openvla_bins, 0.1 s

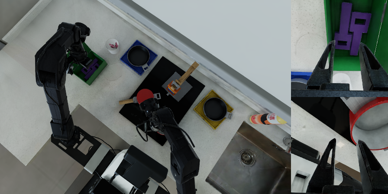R 46 148 783, 0 30 95, 100 -7 3, 28. L -311 -160 813, -12 31 94, -79 -60 10, 31. Camera 900, 0 -17 -99

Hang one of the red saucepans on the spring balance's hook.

129 127 130 127 128 125 75 128 128 128 128 128 128 76
